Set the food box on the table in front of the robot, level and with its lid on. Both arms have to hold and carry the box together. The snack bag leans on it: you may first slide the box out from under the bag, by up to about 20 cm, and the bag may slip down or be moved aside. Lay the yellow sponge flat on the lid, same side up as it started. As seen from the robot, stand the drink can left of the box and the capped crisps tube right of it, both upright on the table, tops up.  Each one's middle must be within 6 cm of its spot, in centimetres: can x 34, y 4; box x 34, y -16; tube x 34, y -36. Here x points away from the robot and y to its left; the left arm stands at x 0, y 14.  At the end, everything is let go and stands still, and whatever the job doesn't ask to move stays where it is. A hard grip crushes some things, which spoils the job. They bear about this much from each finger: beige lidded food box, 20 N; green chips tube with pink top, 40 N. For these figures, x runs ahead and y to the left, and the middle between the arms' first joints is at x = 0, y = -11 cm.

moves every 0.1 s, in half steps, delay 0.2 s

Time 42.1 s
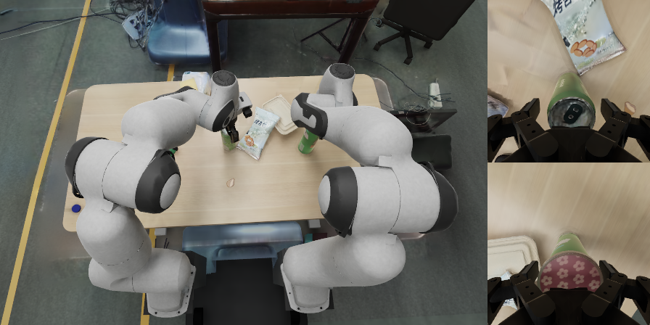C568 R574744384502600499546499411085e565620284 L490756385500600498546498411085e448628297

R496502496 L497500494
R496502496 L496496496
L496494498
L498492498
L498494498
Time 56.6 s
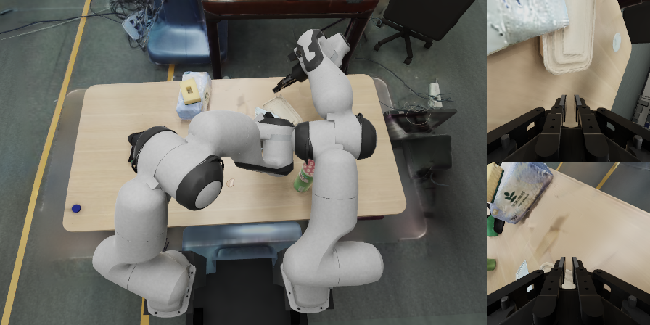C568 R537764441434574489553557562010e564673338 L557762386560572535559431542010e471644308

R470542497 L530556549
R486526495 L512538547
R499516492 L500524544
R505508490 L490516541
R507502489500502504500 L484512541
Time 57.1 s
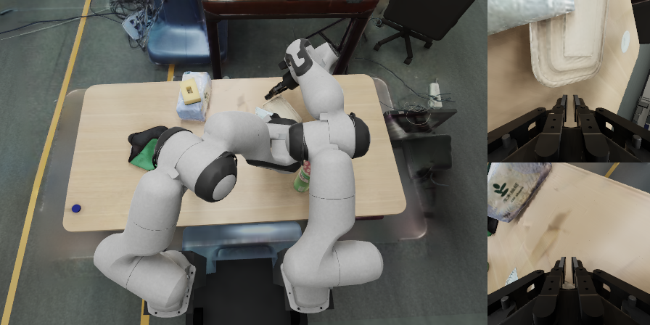C568 R532771439434574488553557562010e561673338 L563771391560572535558431543010e476654313

R511496485498500504500 L480510542502496504500
R514498481496500502500 L478512542502494502500
R516500479 L478512542502492504500
R521502474494498499500 L473512550502492504500
R532508477482506498500 L467510547511502509500
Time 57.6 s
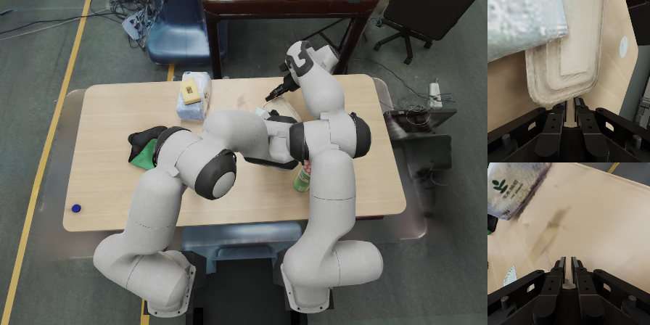C568 R532772437434574488553557562010e561672337 L561771395559572536559430541010e476655315

R546512478472516497500 L463510547519514514500
R564516482458530494500 L460508540528528519500
R576518483450538493500 L456506536534538521500
R586522480440546494500 L455504534540548524500
R589526476432552494500 L451502532544554526500
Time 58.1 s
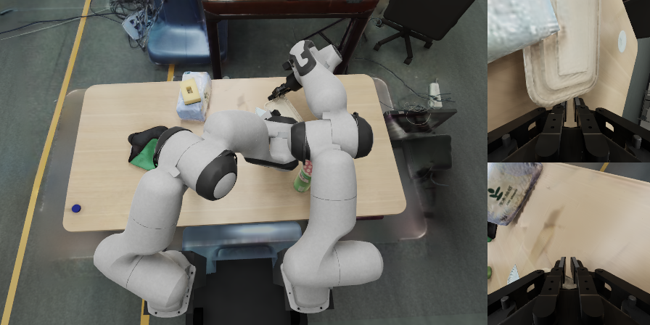C568 R536771438434575490561561551010e563671337 L562771394560572536565431530010e477655314

R591530470426556495500 L450500536548558527500
R592532464422560495500 L452496540550560525500
R590530456418562494500 L456496546550562523500
R587528452416562496500 L461496551550562523500
R580526443418562496500 L469494557548562521500
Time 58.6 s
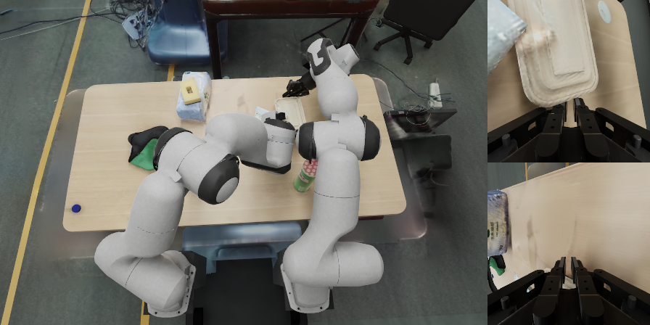C568 R554771440434575491575566502010e569675338 L560773391563571531577438486010e477653312

R572526438420560498500 L478492560548560519500
R564522434424556499500 L486492561547560514500
R559518429428552501500 L496490560545558512500
R553516429432550502500 L504490561543556512500
R549516430436548502500 L513488559541554510500
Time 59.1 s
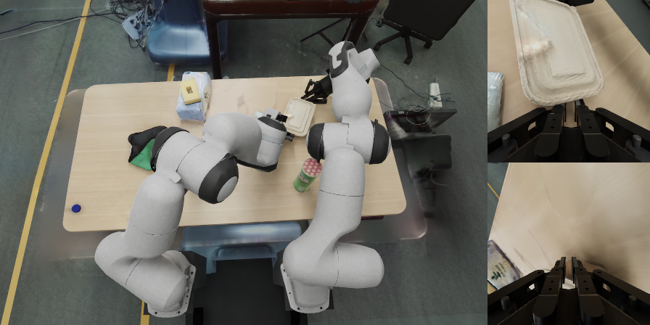C568 R575773434434574490563548440010e577678338 L556775394566571525567460437010e476652312

R544514434442544501500 L523490556537552508500
R534508437445542503500 L529496555533550507500
R524502442451538503500 L533502551530548505500
R517496447455536504500 L536508550528546505500
R505484450459534504500 L534506549526542504500
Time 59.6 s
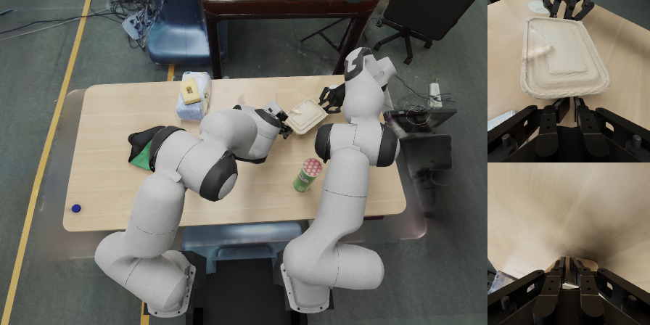C568 R588775426433573488544526414010e582678337 L555772399568571520546480413010e476653313

R497474451461532504500 L534502547524538504500
R488458457467528507500 L532490543520534504500
R480446460469524507500 L533480537518532502500
R473438467477516510500 L536472527512522501500
R468436475483508510500 L537468517506514501500
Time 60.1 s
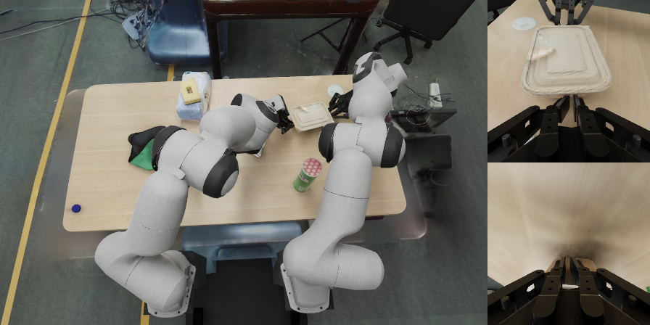C568 R598774419433574489523506403010e584674336 L557770406570570514523497403010e476656316

R464444479487504511500 L537474508502510500500
R462454480487500511500 L538476500500508500500
R458470482487498511500 L537482495498506500500
R456482482487496511500 L535486493496504500500
R454488482487496511500 L535488493496504500500
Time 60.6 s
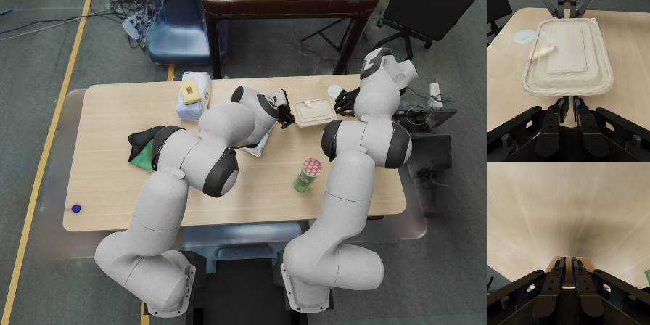C568 R600767418433573491518504402010e584669334 L558766409570570514518501402010e476656316

R454492482487496511500 L533490493496504500500
R454492482487496511500 L533490493496504500500
R454490482487496511500 L533490493496504500500
R453490484487496511500 L533490493496504500500
R453490484487496511500 L533490493496504500500
R441484470487494511500 L520486480
R428478459487492511500 L509482467496502500500
R401468437487488509500 L484474440496498500500
R379458418489484509500 L461466418496492498500
R355454400491478507500 L442454394496488498500
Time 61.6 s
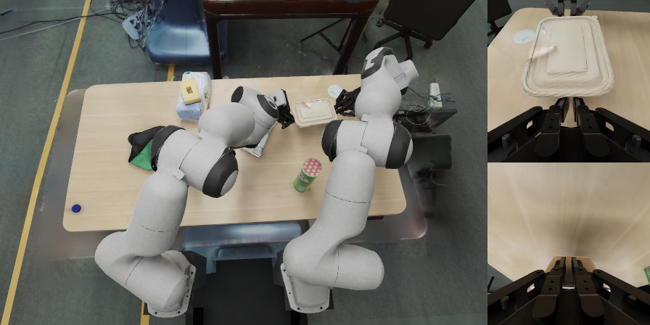C568 R599765417432573490517503402010e583666333 L557766408570570514518501402010e475654315

R342452387491474507500 L429444377496486496500
R335458376491472507500 L422440364498484496500
R333466370491470507500 L423440360498482496500
R336476368491470507500 L425444360498480496500
R340486368491468507500 L426450365501480494500
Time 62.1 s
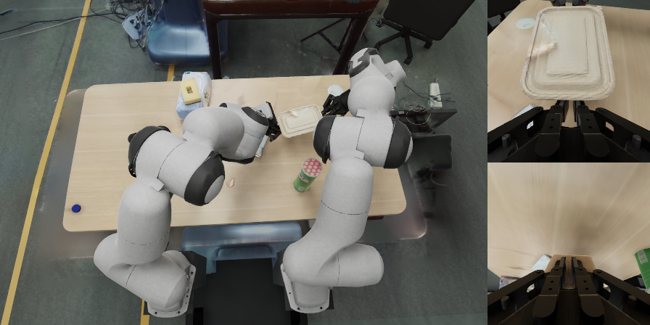C568 R582759404433573482527501404010e573652327 L541764392568571521529500404010e468641306

R342494369493468505500 L428458371501480492500
R343500371493468505500 L429462377501480492500
R345502371493470505500 L431466383503482490500
R348502369491472505500 L432466389503482490500
R352502368492474503500 L431466395505486488500
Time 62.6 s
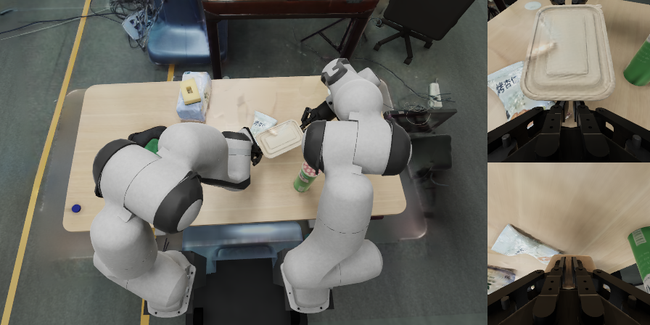C568 R557758384437572471543501410010e563638315 L520763364561572531545500411010e459626289

R356502368494476503500 L431464401507488487500
R363502371494480501500 L436464412507492485500
R371504375494484501500 L439466422509494485500
R393518394494488503500 L457480446509496485500
R410530411494494503500 L473494469511498485500
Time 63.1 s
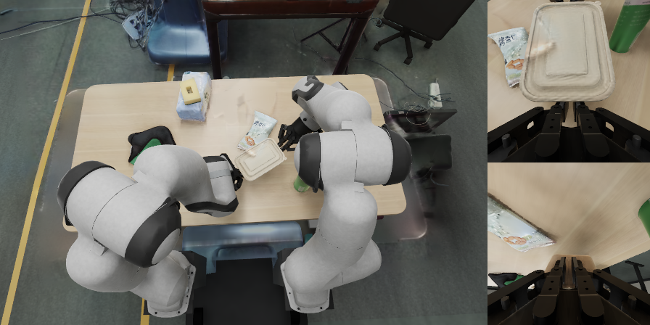C568 R536761366441572463554500416010e558631307 L501765342557574535553499415010e452620277

R432546437493498505500 L494510495511500485500
R446556457493498505500 L509526515511500485500
R455556470493498505500 L521530528509498487500
R458558480491496505500 L527538535507498489500
R459552484491496507500 L531536537503498490500
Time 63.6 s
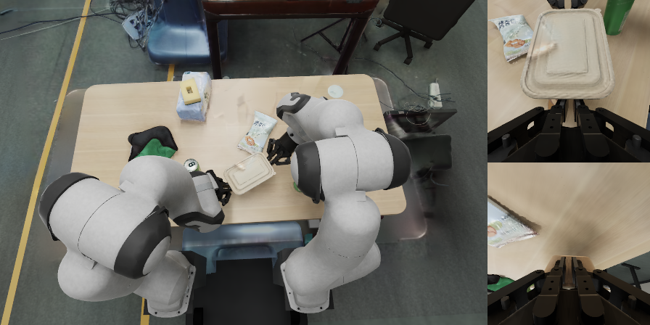C568 R529767356443573463555500416010e555629303 L493769333558572538553501415010e449619273

R459546488491496507500 L530530541503500490500
R459540492491496507500 L532524545503498490500
R458534496493496507500 L532520547505498490500
R466526503495498508500 L522516540505498492500
R473520510495498506500 L513514531503498494500
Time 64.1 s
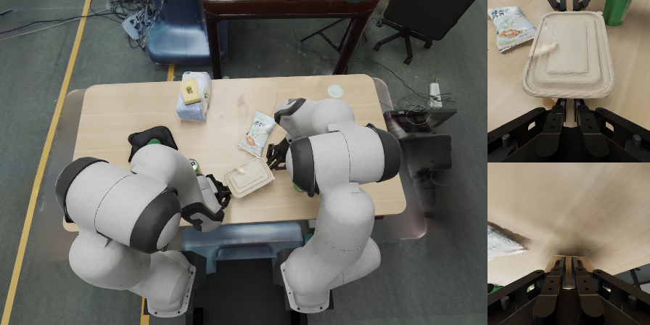C568 R529774354443573462555499416010e554632307 L493776332559572537553501415010e451621282

R484512519498500504500 L500508520500496498500
R497508530500500502500 L489506509498496500500
R503502534 L482500504
R510496539 L476492498
R511498537 L478492496
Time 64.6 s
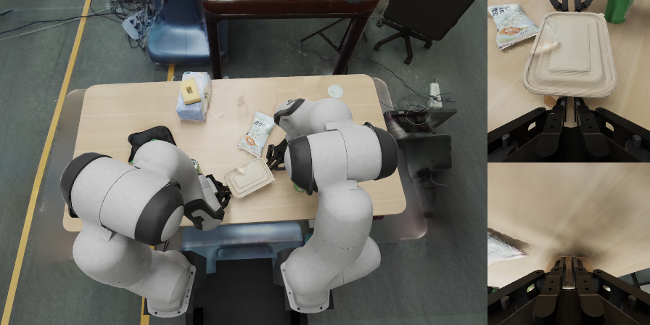C568 R529776355444574463555500417010e553633309 L492778332558572538554501416010e452622284

R511498533 L480492494
R508500527 L485492491
R504500524 L487494489
R504500522 L487494489
R502500522 L487494489
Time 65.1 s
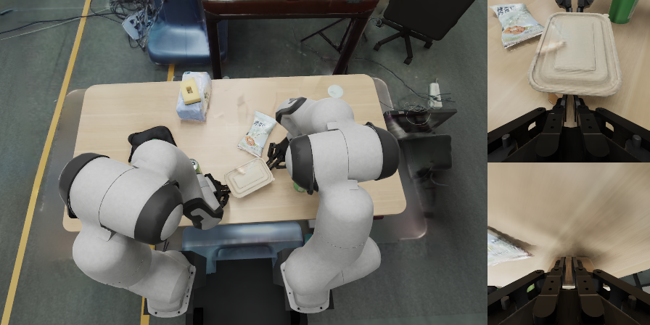C568 R530776356443574464554501416010e554633309 L491778333558571539555501417010e451622284

R504504522 L487494491
R504508516 L491494493
R503510508 L496494496
R502508502 L502496498
L504500498
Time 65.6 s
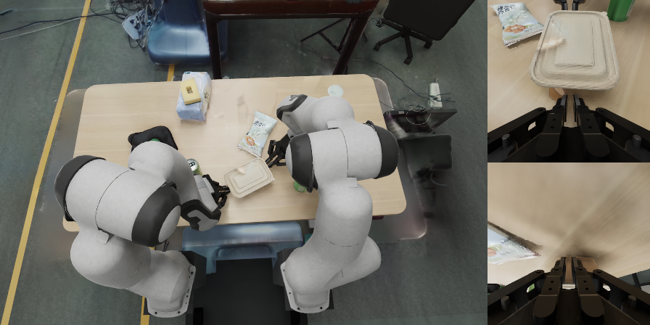C568 R531775359443573463555501416010e554634310 L489777332558572539554501416010e451622283

R496498498 L504502500
R496494498 L504504498
R496492498 L504504498
R498492500 L504504498
R498492500 L504504498
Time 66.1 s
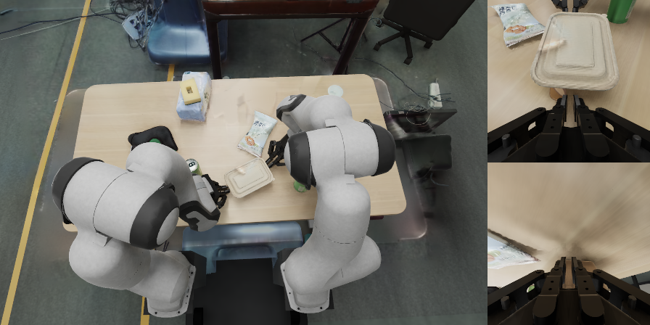C568 R531777359443573462555500417010e554635312 L489776332558572539555500416010e450621282

R498492500 L504504498
R498492498 L504504498
R498494498 L504504498
R500494498 L504504498
R500496496 L504504500
R500498496 L502504500
R501500494
R501500494
R500502496
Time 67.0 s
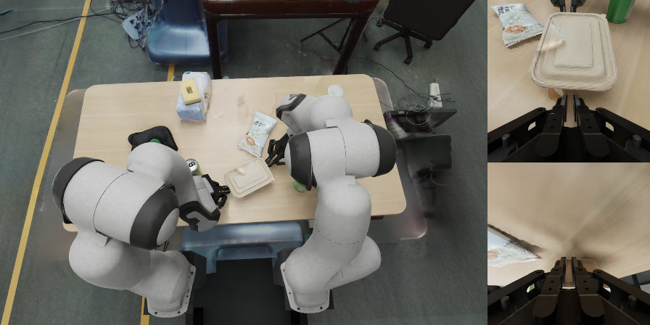C568 R531776360443573462555500417010e554635311 L489776332558572538555500416010e450621282

R502500498
hold
hold
hold
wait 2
L502500504
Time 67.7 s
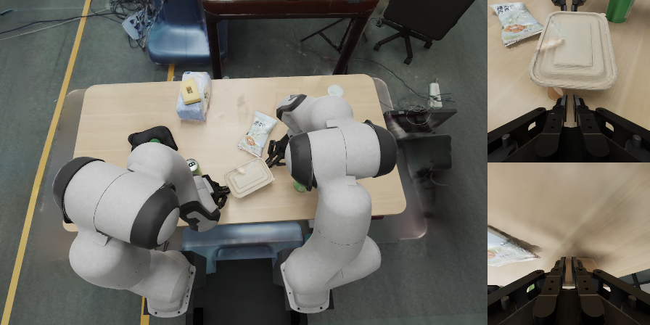C568 R531775359443573462555500417010e554635311 L489777332558572538555500416010e450621282

hold
hold
hold
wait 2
R512486505505500492500 L489484489495500510540
R523470510509500485500 L478468480488500517540
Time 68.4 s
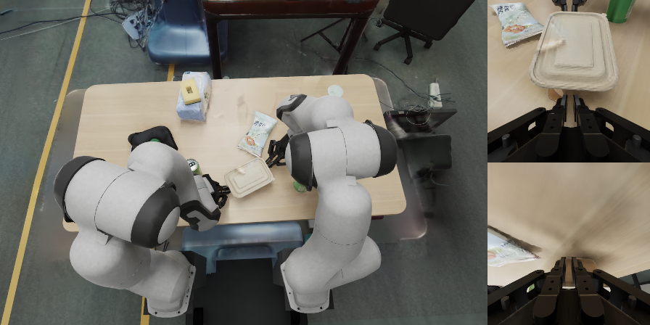C568 R531776359443573462555500416010e554634310 L489777332558572538555500416010e451621282

R529442513517502473500 L474438475483500527540
R529418513521502468500 L476406476483500531540
R512382505528502462500 L492364495483498535540
R494356495530502461500 L509336513482494539537
R497342512527502466500 L522326546481482532525e426488280
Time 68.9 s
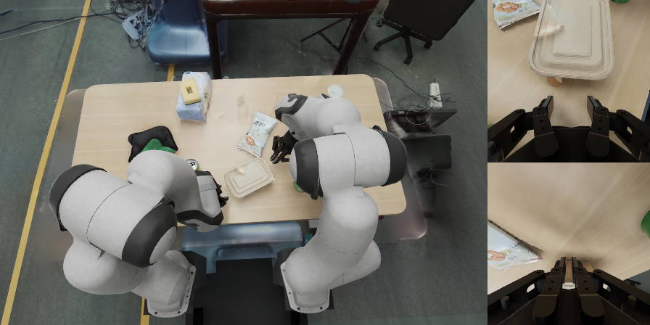C568 R537770363455583468556499417010e556629302 L485774329546585527554497416054e450619275

R507340529522504476500 L526322571477470532513e457500293
R535356559513504487500 L524322607475454530500e487504336
R559376582505504494500 L521318643473438532500e513506379
R566400593 L502326675471422531500e531504431
R565418599494502497500 L481336707469408533500e540504486
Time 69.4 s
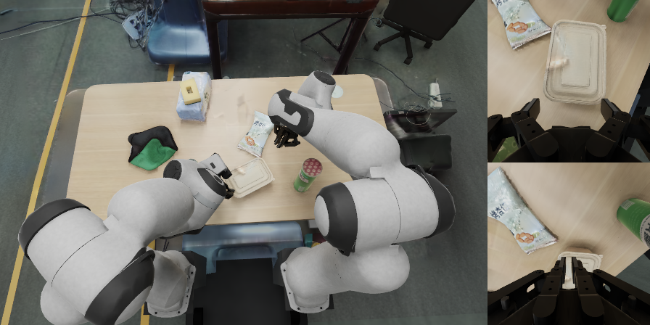C568 R540738370472595485556503417010e563618279 L492755337539590519557493418085e445616257

R550444583492500497500 L446360734469398533500e538504546
R536468568490498497500 L414386751467392533500e527506599
R518494544490496497500 L379420760467390531500e506510647
R509510529490496497500 L355456764467392527500e482518687
R504516516492496499500 L343488760468396523500e459530719
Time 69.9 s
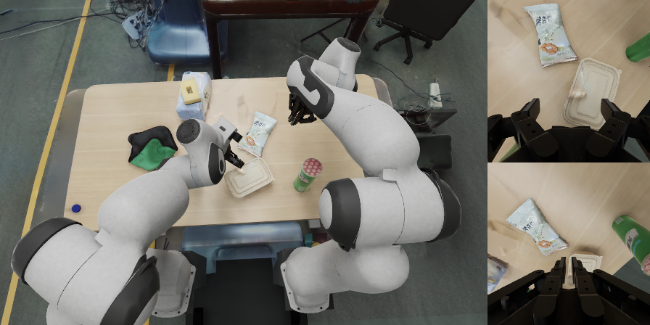C568 R549724382472595486553504415010e565618279 L494738356528594519577490437085e446617255

R503514512492496499500 L338516750468404517500e444546732
R503510510494496499500 L348536731469416509500e436562729
R503508510494496499500 L370544703472430503500
R503508510 L397540675476440500500
R501508508 L413530657478444504500
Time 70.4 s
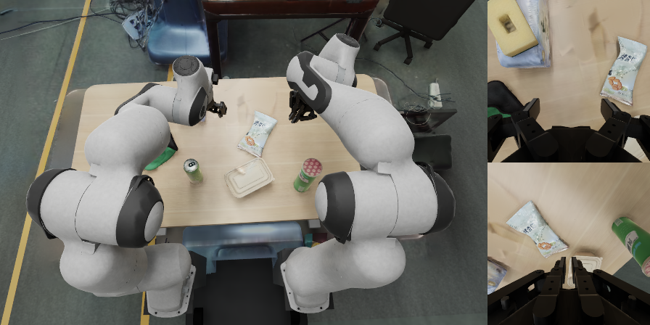C568 R549724384473595484554501416010e564619282 L469733397506599515599496489085e442621282

R499506506 L423516639480450504500
R496502502 L424506627481454506500
R494498499 L436500602485466507500
R492496497 L448498580487474507500
R494494495 L467496547491484505500
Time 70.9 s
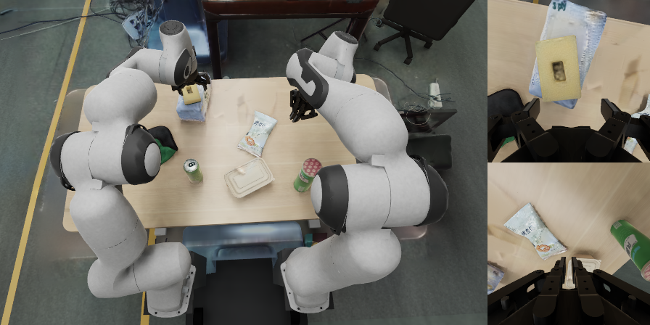C568 R550726385474595481555499417010e562620286 L453740424503600504597496524085e435637309

R496496496 L480492522493492505500
R498496496 L486488505495496506500
R498496496 L486484497495498506500
R498496496 L485482493495500506500
R496496496 L483482492495500506500
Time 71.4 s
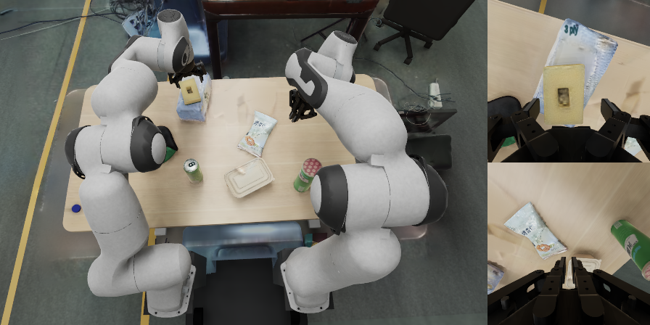C568 R550726385474595481555499417010e562620286 L450742433502600501595498533085e434645318

R496496496 L484484495
R496496496 L488490495
R496498496 L494494495
R496500496 L499498494
R498502496 L501498494
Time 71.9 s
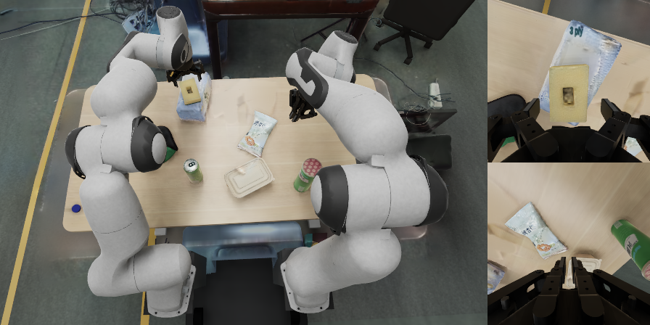C568 R550725386473595482555500417010e562620286 L448740433500600500594500533085e434645318

R498502496 L500498496
L500498496
L500498496
L498498496
L498498496
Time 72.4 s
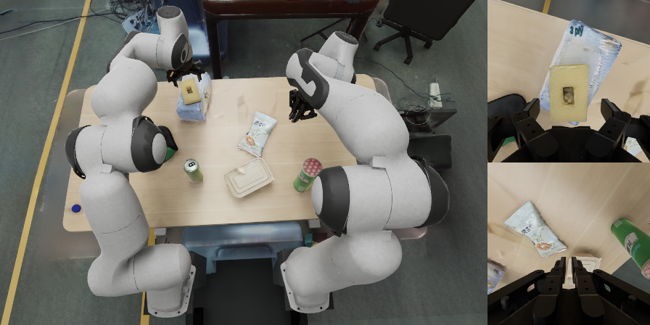C568 R550725385473594482555499416010e563620285 L448740433500600499595501533085e434645318

L498500496
L500500496
L500502496
L500502496
L500502496
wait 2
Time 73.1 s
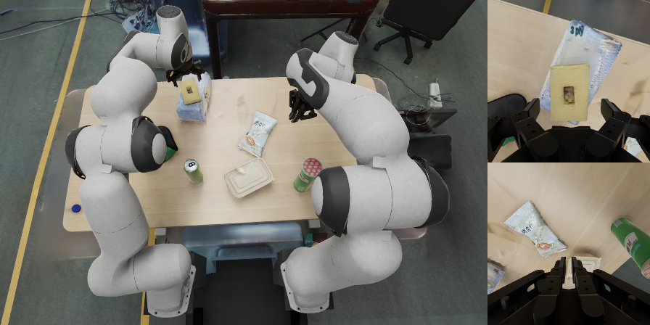C568 R550725385473594482555500416010e563620285 L448740433499600499595501533085e434645318

hold
hold
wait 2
L500520502502498498500
L500540502
L500562502502496498500
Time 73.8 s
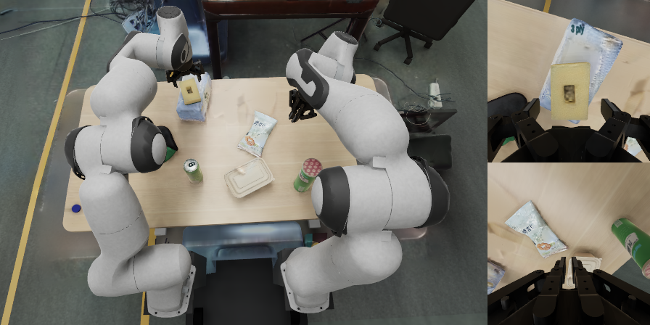C568 R549725385473595482555500416010e563620285 L448740432499600499595501533085e434645317

L500578502
L501578506
L503574510
L505552514
L505530514
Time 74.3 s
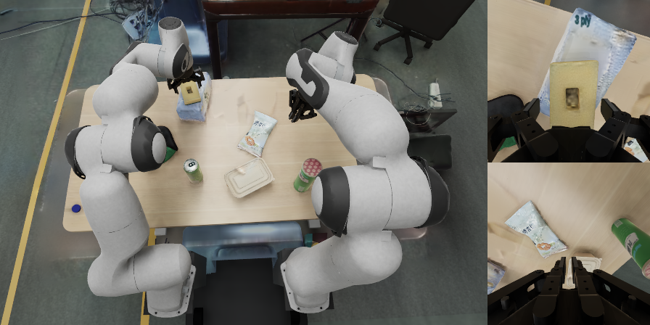C568 R549725385473595482555500416010e563620285 L447749430500600499594501534085e434645318

L504514516
L504508516
L504506516
L504506516
L503506514
L503508512
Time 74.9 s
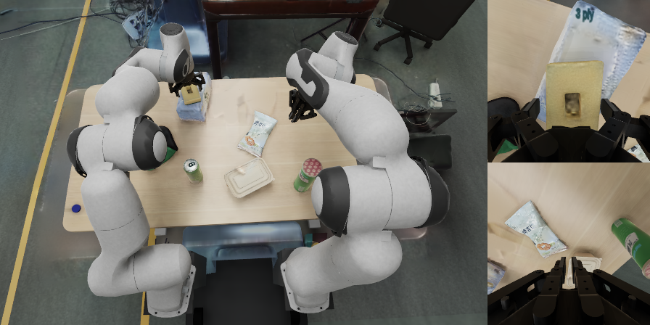C568 R549725385473595482555500416010e563620285 L448753430500600500594500534085e434647320

L503506512
L501506510
L501504508
L500500504
hold
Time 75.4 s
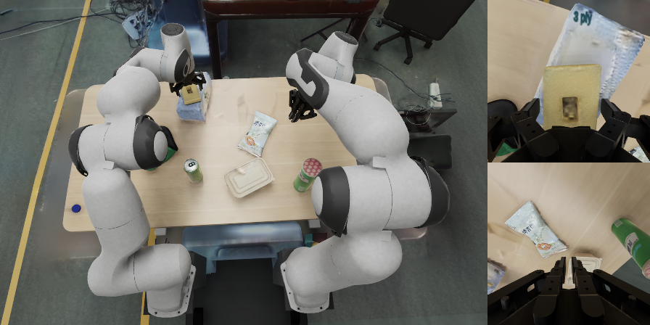C568 R549725385473595482555500416010e563620285 L448754432500600500594500534085e434648320

L500496498
L500496496
L500498496
L501498494
L501498494
L501498494
L501498494
L501498494
L500498496
L500498496
L500498498
L498498498
L498498498500500500460
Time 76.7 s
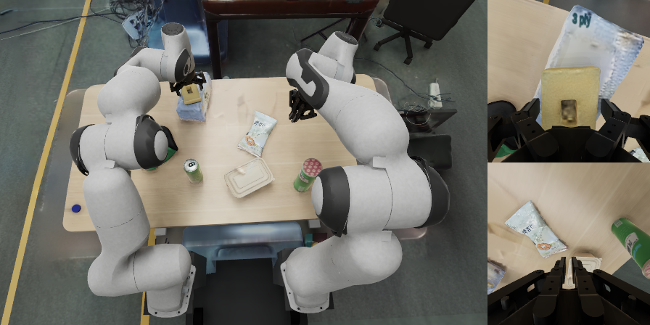C568 R549725385473595482555500416010e563620285 L448754432500600500594500534085e434649321

L498498498500500500460
L498498498500500500460
L498498498500500500460
L498500498498500500460
L498502498498500500460
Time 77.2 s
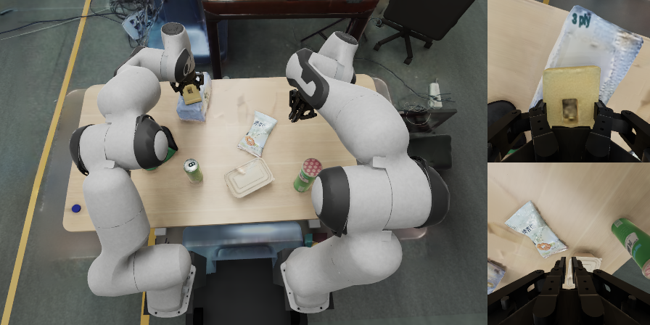C568 R549725385473595482555500416010e563620285 L448754432500600500594500534055e434649321

L498500498500500500460
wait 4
L500480500
L500460500
L512430483500508500490
L523406466500516500490
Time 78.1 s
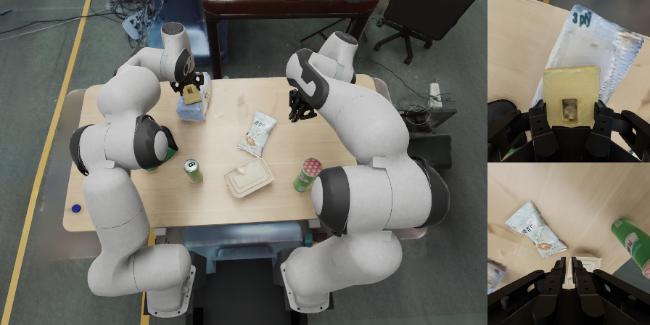C568 R549725385473595482555500416010e563620285 L448753432500600500594500534055e434647320

L553424425498534500490
L577454385498550498490
L592490352498562498490
L596512338498566498490
L594522334500568498490
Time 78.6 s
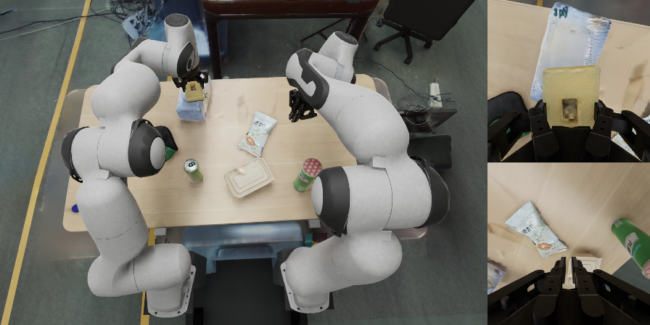C568 R549725385473595482555500416010e563620285 L458741422499600499599501515055e436639311

L590520338502568498490
L587518341502568496490
L587514343502568496490
L589512346502566496490
L589510348503566494490
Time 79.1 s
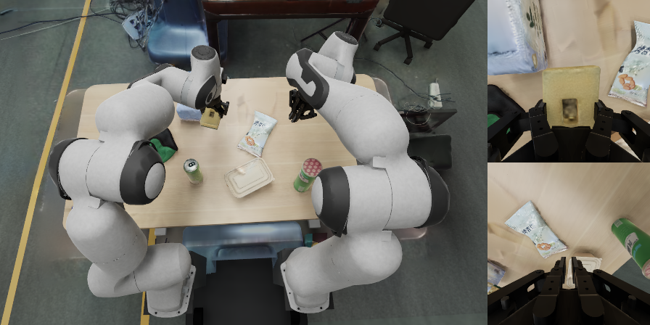C568 R549725385473595482555500416010e563620285 L476745396498600498597502475055e440628298

L588508350503566494490
L588508352503566494490
L590508356504566496490
L592508356504564496490
L584518373504558496490
